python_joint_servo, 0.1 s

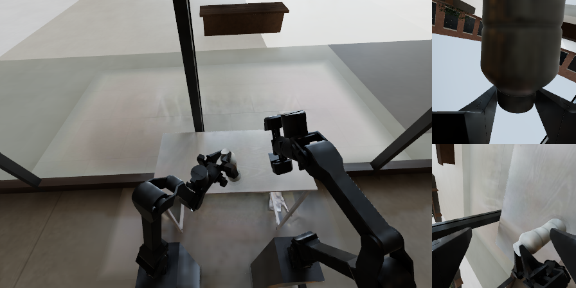R joints 16 66 69 -45 2 91, 322 -162 326, 73 17 -66, -64 -17 -75, 86. L joints -35 111 32 80 0 161, 375 -16 197, 81 -58 3, 56 76 -32, 34. Camera -95 23 845, 63 0 -78, -4 -100 -3
right.servo_j([0.276, 1.155, 1.206, -0.781, 0.035, 1.587])
right.gripper.move(0.086)
left.servo_j([-0.619, 1.929, 0.552, 1.403, 0.006, 2.813])
left.gripper.move(0.034)

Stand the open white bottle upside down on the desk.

right.servo_j([0.313, 1.151, 1.197, -0.773, 0.048, 1.613])
left.servo_j([-0.613, 1.919, 0.544, 1.405, 0.004, 2.760])
left.gripper.move(0.024)
